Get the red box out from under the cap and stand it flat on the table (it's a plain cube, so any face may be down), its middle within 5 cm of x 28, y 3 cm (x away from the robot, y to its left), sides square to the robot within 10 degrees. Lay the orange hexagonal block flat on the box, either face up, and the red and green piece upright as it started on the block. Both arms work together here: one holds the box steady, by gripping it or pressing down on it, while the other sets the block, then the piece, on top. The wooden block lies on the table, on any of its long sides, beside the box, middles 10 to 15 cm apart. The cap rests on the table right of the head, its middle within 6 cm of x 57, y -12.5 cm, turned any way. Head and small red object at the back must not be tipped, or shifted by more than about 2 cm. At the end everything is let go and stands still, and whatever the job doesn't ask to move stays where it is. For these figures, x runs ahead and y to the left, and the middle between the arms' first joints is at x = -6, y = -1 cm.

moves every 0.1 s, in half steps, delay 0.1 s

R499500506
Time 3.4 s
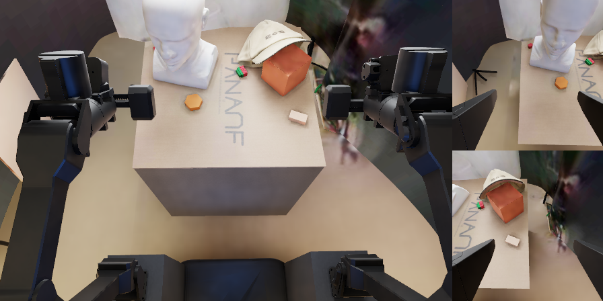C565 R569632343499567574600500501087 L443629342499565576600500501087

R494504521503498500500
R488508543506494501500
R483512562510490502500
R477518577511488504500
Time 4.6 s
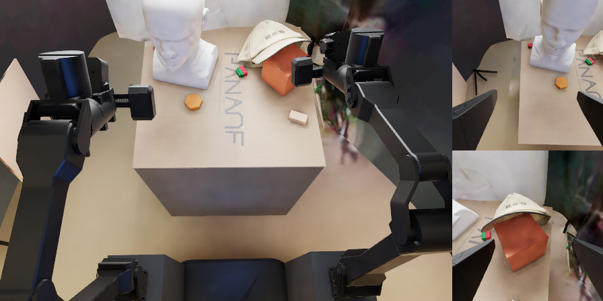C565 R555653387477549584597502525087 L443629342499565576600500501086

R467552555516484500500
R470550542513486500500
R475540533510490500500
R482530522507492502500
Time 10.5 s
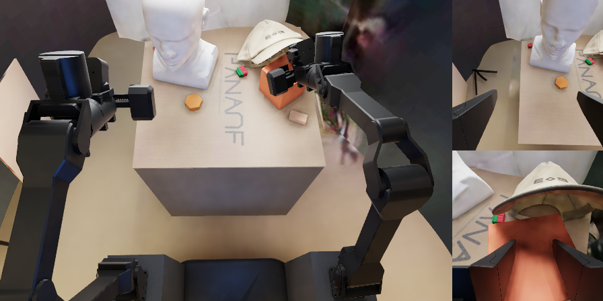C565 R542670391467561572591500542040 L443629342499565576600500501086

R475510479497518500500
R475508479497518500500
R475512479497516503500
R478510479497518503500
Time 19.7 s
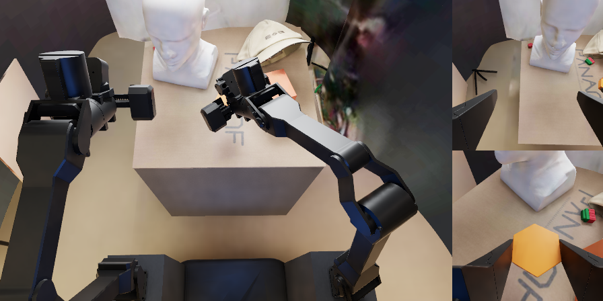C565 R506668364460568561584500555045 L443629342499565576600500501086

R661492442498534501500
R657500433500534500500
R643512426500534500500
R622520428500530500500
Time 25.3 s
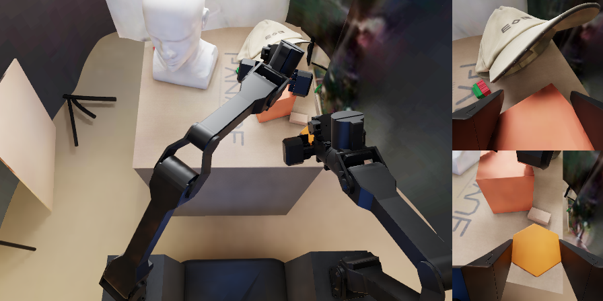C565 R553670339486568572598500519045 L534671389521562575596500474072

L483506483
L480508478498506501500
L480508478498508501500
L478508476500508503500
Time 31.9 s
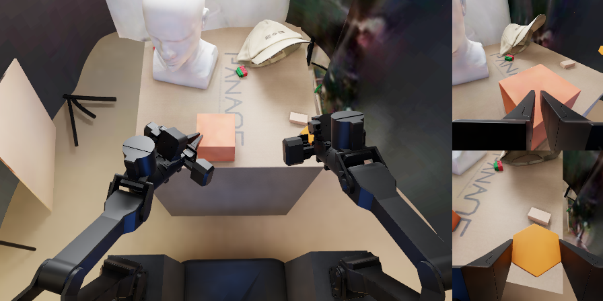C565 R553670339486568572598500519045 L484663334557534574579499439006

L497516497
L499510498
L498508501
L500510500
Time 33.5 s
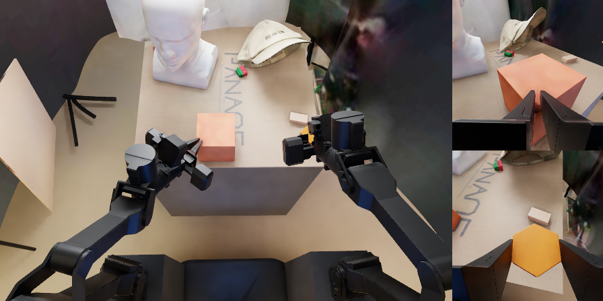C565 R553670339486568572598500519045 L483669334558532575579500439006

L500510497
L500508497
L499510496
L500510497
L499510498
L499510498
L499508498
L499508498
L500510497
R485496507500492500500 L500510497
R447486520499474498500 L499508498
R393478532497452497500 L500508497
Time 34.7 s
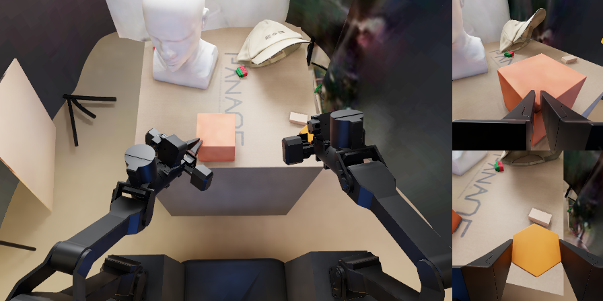C565 R549669341482568571597500525045 L483669334558532575579500439006

R348474535497432497500 L500508497
R320474529500422497500 L499508498
R311480514503418500500 L499508498
R324488498503426500500 L500508497
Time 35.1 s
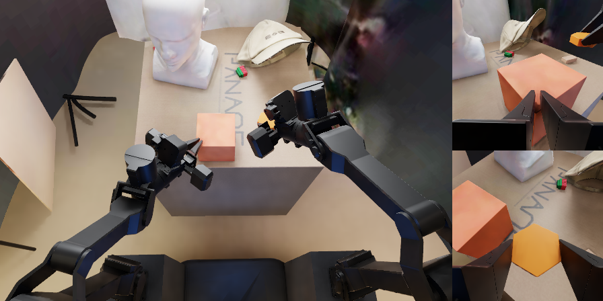C565 R515665347449569552572500570045 L483669334558532575579500439006

R358496489501440502500 L499508498
R409498489501462502500 L497510497
R465500495501484502500 L500510497
R492500499 L500510497
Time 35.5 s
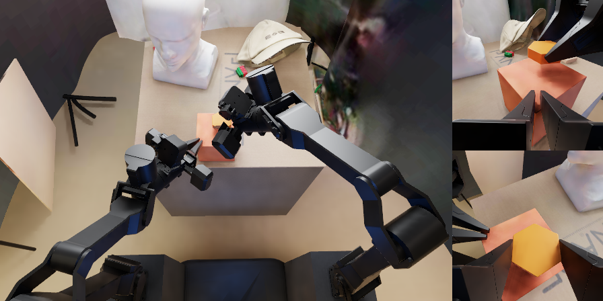C565 R495665346435568535548500588045 L483669334558532575579500439006

L500508497
L499508498
L499508498
L499508496
L497510497
L499508498
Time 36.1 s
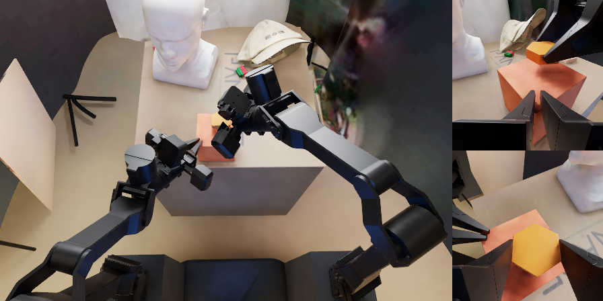C565 R495665346435568535548500588045 L483669334558532575579500439006

L500512497
L499510498
R500506500 L499508498
R500510500 L499508498
R500518497 L500510497
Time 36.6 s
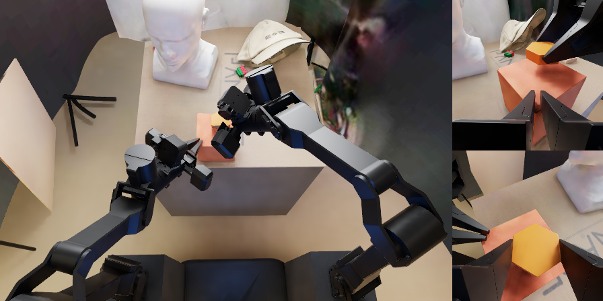C565 R495666346435567535548500588045 L483669334558532575579500439006

R499520498 L500508497
R499520498 L500508497
R499516498 L499510496
R500508500500500500519 L497510497
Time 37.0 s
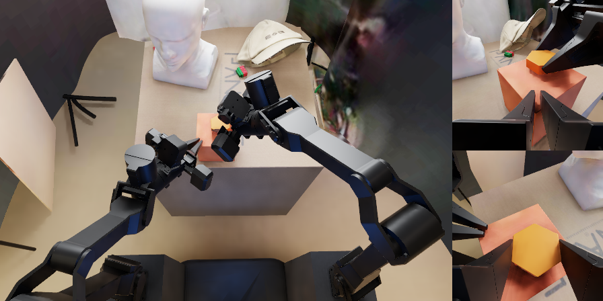C565 R495669345435567535548500588045 L483669334558532575579500439006

R500502500500500500519 L500508497
R500500500500500500512 L499508498
L499510498
L499508498
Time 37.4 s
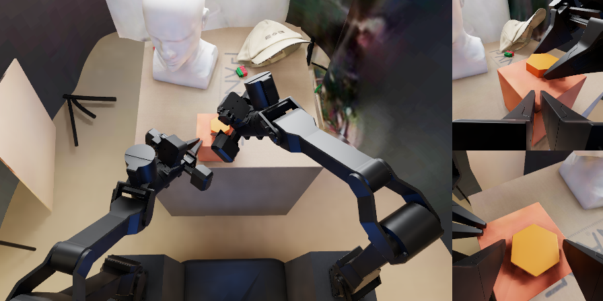C565 R495669345435567535548500588063 L483669334558532575579500439006

L500510497
L499508498
R501472502500502500489 L499508498
R504446505500504500489 L500510497
R510420522501516502500 L500510497
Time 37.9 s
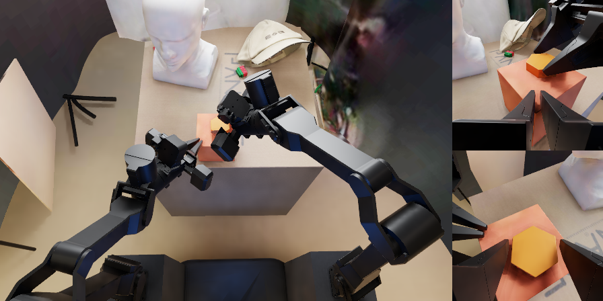C565 R495665346435568536549500587049 L483669334558532575579500439006

R516412539504526502500 L497510497
R518416547505530503500 L497510497
R518428545504528505500 L499508498
R510458525501516504500 L499508498
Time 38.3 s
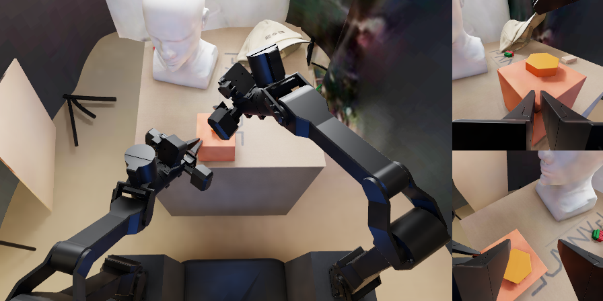C565 R498648354442565549564499577052 L483669334558532575579500439006

R505490509 L500510497
R500504500 L500508497
L500508497
L500510497
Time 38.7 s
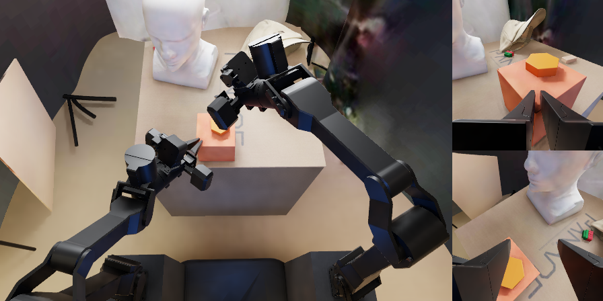C565 R499647356443565551566499575052 L483669334558532575579500439006

L497510497
L499508498
L499510498
L499508498
L499510496
L500508497
R502508512502504499500 L500508497
R505528545502516499500 L499508498
R511558584501532502500 L499510498
R522582613503548503500 L499510498
R533600625504556505500 L499510496
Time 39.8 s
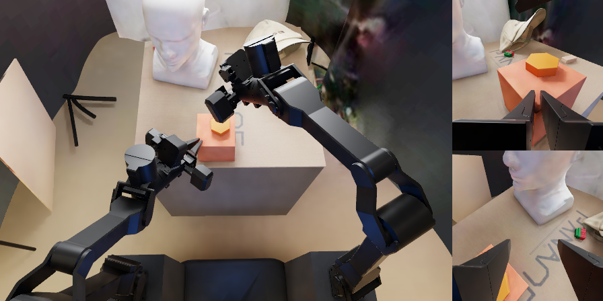C565 R501657369454564561579498561052 L483669334558532575579500439006

R542608623508560507500 L500508497
R551606608510558510500 L500508497
R551596585510552510500 L499510498
R546576560509542508500 L499510498
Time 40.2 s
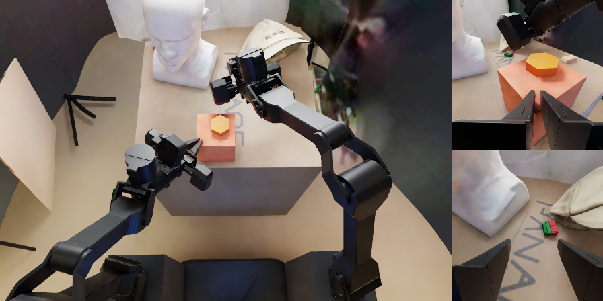C565 R511679390480558579597498526052 L483669334558532575579500439006

R530550535507526505500 L500510497
R513520513503510503500 L497508497
R503502503 L497510497
L500510497
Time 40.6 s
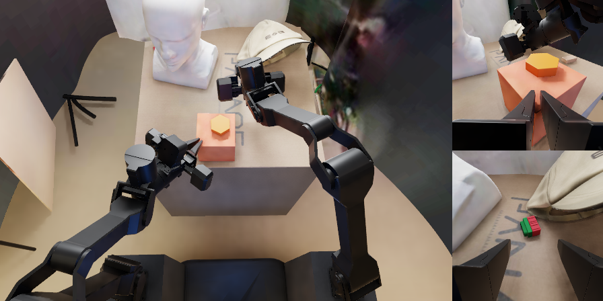C565 R515685394488555582599500514052 L483669334558532575579500439006

L499510498
L500508497
L500508497
L500510497
L500508497
L499510496
L500508497
R498504507 L499510498
R499508511 L499508498
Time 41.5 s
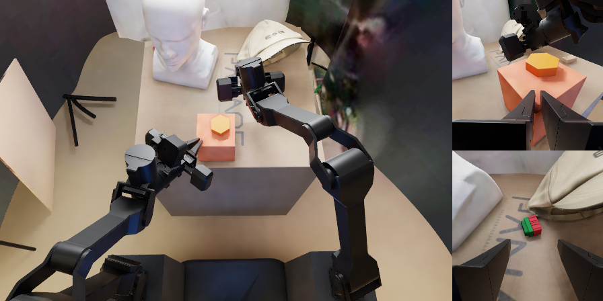C565 R514685395488555582599500515052 L483669334558532575579500439006

R498510517 L500508497
R496512521 L500508497
R496514524 L497510497
R496514524 L500508497
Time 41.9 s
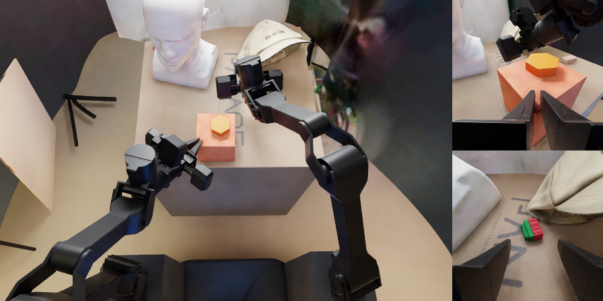C565 R514688399488555582599500514052 L483669334558532575579500439006

R498516522 L499508498
R496514521 L499510498
R495512522 L499508498
R496514524 L500510497
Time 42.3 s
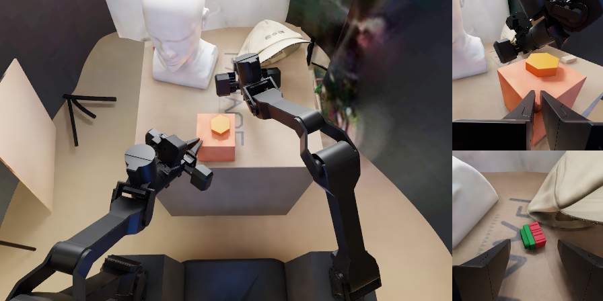C565 R513691403488555582599500514052 L483669334558532575579500439006

R497512525 L500508497
R496512524 L500508497
R498510520 L499508498
R497510515 L497510497
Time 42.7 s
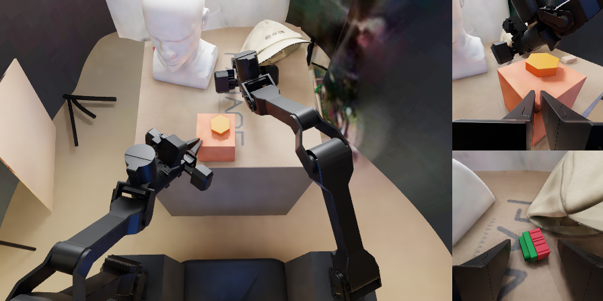C565 R512693408488556582599500514052 L483669334558532575579500439006

R499506508502500499469 L497510497
R500502503502500499469 L499508498
R500500500500500500483 L500510497
L500510497
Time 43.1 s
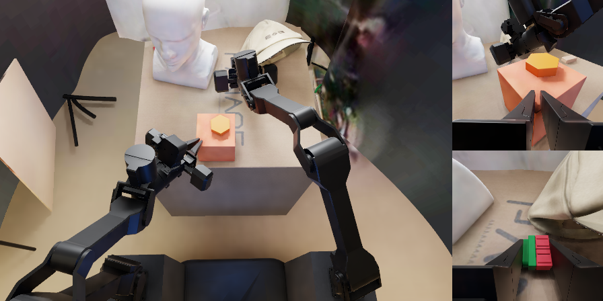C565 R512694409488555582599500514024 L483669334558532575579500439006

L500510497
L499510496
R504488479500500500507 L497510497
R506476459 L499510498
R506462444500496500500 L500508497
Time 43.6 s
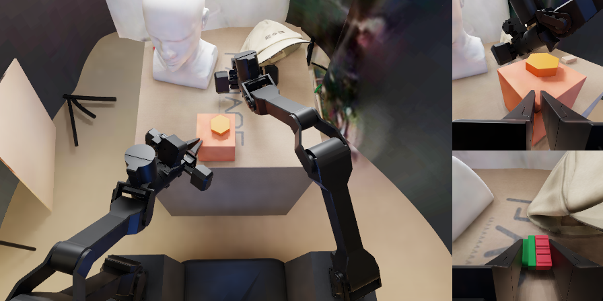C565 R513692405488556582599500515024 L483669334558532575579500439006

R502450439500492500500 L500508497
R494438438500480500500 L497510497
R488428443500472497500 L499508498
R482424443500468497500 L499508498
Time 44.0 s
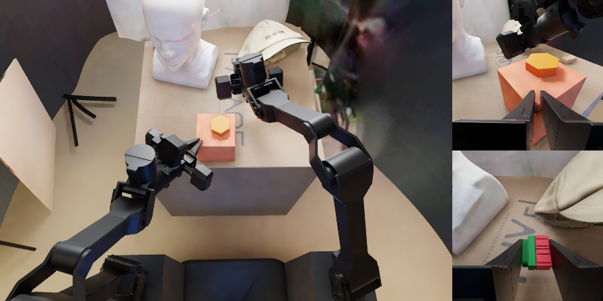C565 R511680393478556580596500526024 L483669334558532575579500439006

R482422443502466499500 L499508498
R484432449502470499500 L500510497
R485442456500474500500 L500510497
R493470475499486498500 L500508497
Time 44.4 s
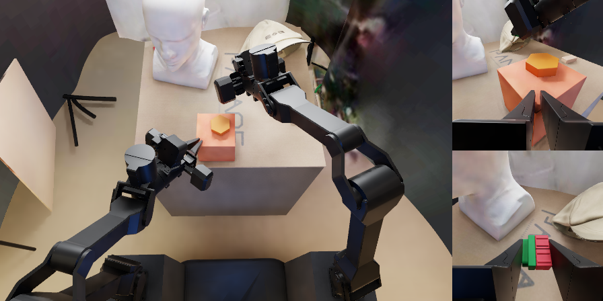C565 R508665384463555575589500545024 L483669334558532575579500439006

R498490491 L499510496
L497510497
L499510496
L499510498
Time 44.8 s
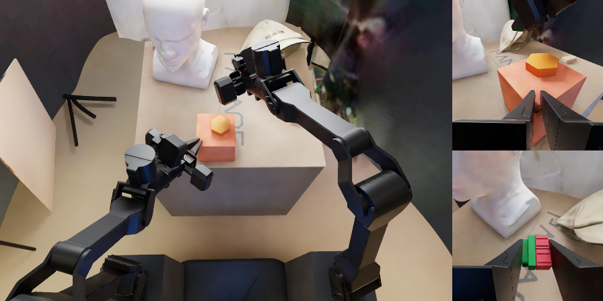C565 R508664383460556573588500548024 L483669334558532575579500439006

L499510498
L499508498
L500508497
L500508497
L500508497
L500508497
L499510496
L499508498
L499510498
R491498479500492500500 L499510498
R467490427502472499500 L500508497
R444490363500448497500 L497508497
R438490327500436497500 L497510497
R453494333500440500500 L499508498
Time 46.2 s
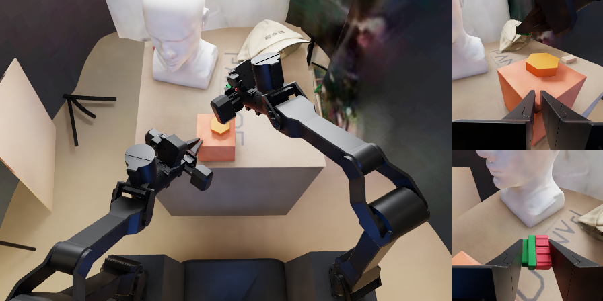C565 R499662361441556558570500571024 L483669334558532575579500439006

R472500382500458500500 L499508498
R490502449500482500500 L500510497
R498498488 L500510497
L500508497
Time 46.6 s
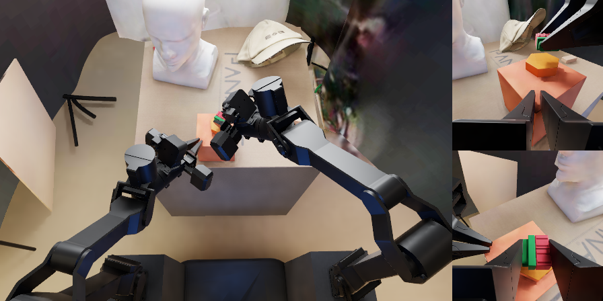C565 R495661346431556547556500583024 L483669334558532575579500439006

L499508498
L499508498
L499510496
L499508498
L499510498
L499510498
R500506500 L500508497
R497510500 L499510496
R497516500 L499508496
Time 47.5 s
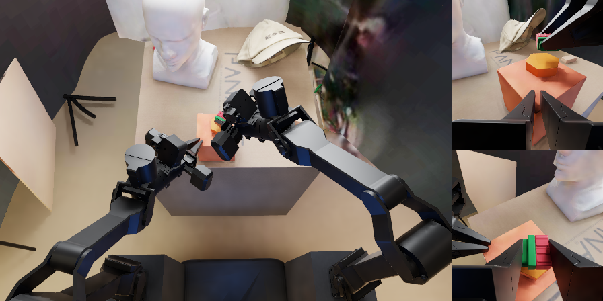C565 R495662346431555547556500583024 L483669334558532575579500439006

R496520498 L499508498
R496518498 L499510498
R497516500 L499508498
R498508501500500500519 L500508497
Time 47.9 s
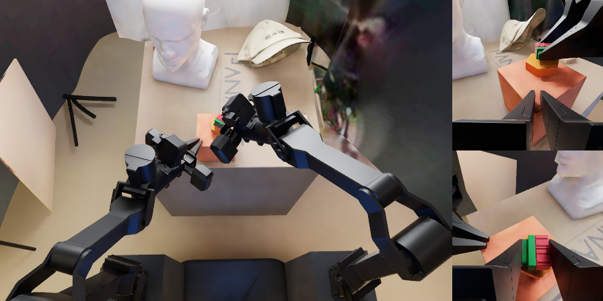C565 R495665346431555547556500583024 L483669334558532575579500439006

R501504502500500500519 L499508498
R501502502500500500511 L499508498
L500508497
L500510497
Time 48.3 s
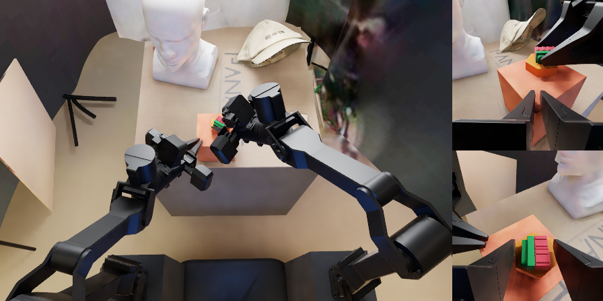C565 R495666346431555547556500583042 L483669334558532575579500439006

L499508498
L497510497
R500482500 L499508498
R502464499 L499510498
R512446508497506500532 L500508497
R521440516493512498532 L497508497
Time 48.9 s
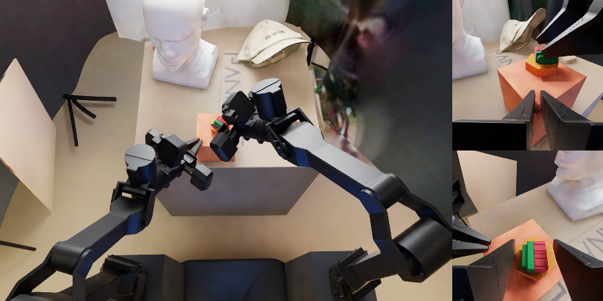C565 R495660346431556547557500582056 L483669334558532575579500439006

R528446521492516496518 L499508498
R530456522492516496500 L500508497
R518478513496508498500 L500510497
R507492505 L499510498
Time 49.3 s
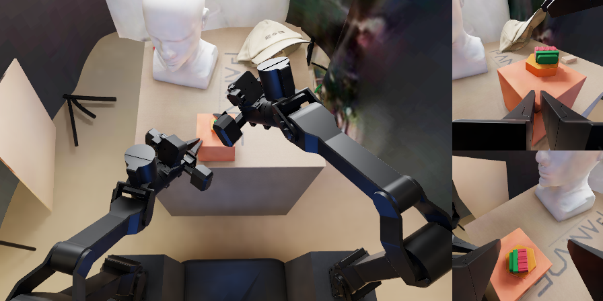C565 R501651350438560550565503576074 L483669334558532575579500439006

L499508498
L500510497
L499508498
L497510497
L499510496
L499508498
L500510497
L500508497
L499508498
L499510496
R509508508494508499500 L499508498
R538536531481526495500 L499508498
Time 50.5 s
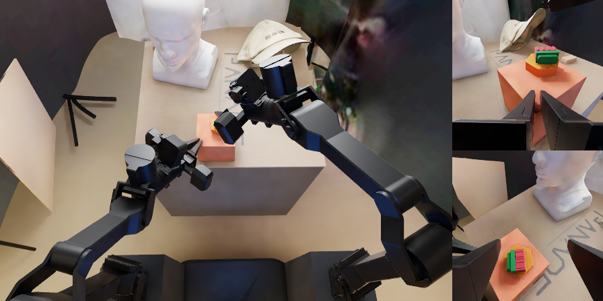C565 R500652350438560550565504576074 L483669334558532575579500439006

R574568553465548492500 L500508497
R612596569453568486500 L500510497
R638610566449582485500 L500510497
R655612552449588482500 L500508497
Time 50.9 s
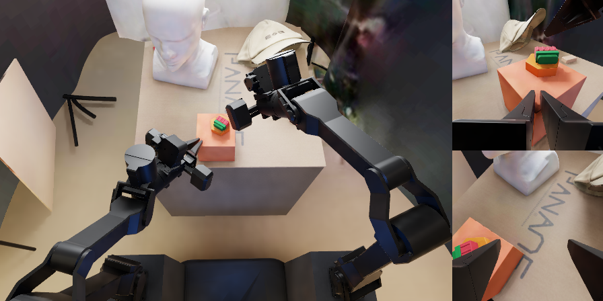C565 R521669361466579551591513539074 L483669334558532575579500439006

R657604533454588481500 L497510497
R645588517462578482500 L497510497
R616566504473560483500 L499510498
R571538499483538488500 L499508498
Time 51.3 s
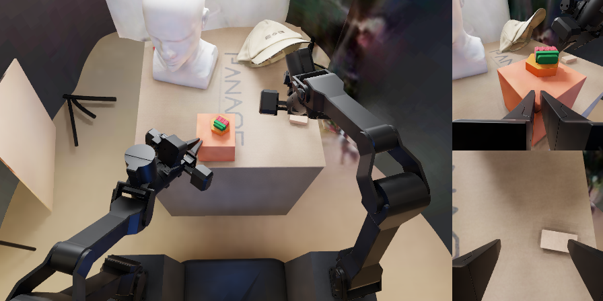C565 R550687364503593536599503483074 L483669334558532575579500439006

R527514499493516495500 L500508497
R504502499 L500510497
L500510497
L499508498
